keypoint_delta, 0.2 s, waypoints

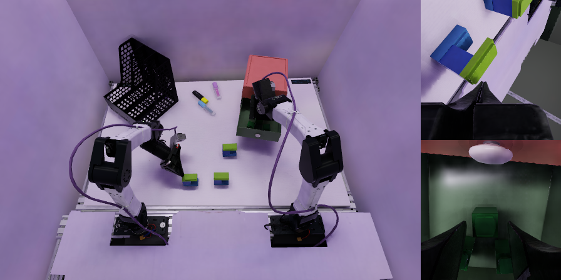R 198 826 620, 7 78 62, 99 0 -11, 52. L -135 864 370, 77 57 -27, 55 -82 -18, 0. Camera 952, -2 86 52, 100 2 0

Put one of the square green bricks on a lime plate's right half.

R500500500505500499496500500
